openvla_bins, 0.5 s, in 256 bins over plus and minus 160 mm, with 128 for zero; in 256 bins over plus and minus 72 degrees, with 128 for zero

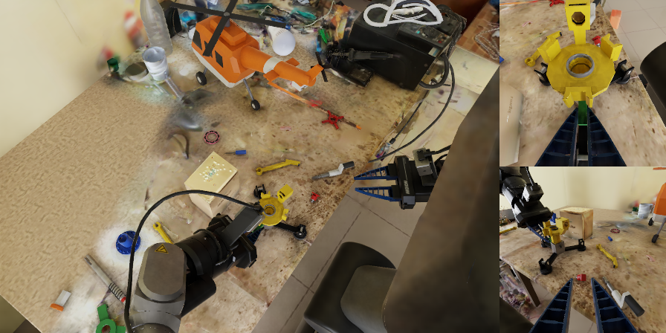R 255 40 708, -96 6 27, 8 -87 48, 24. L 12 145 708, 57 -16 80, 67 66 -34, 11. Camera 733, 0 -48 -88

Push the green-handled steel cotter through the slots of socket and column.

128 128 128 128 128 128 61 130 126 129 128 128 128 17
